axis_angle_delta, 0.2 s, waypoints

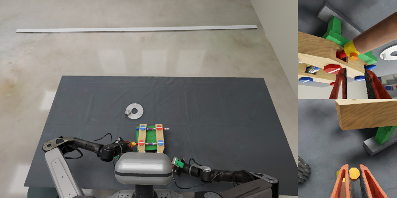R 224 -143 88, 36 76 -54, 89 -45 -4, 12. L 329 104 169, 41 -35 -84, 70 71 4, 22. Camera 52 -24 1212, 50 1 -87, -1 -100 -2

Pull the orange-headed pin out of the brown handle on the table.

right position: 0.8 -1.0 0.5; rotation: -0.48 0.65 -0.58 1.7; gripper: 0.0
left position: 0.0 0.0 0.0; gripper: 2.2
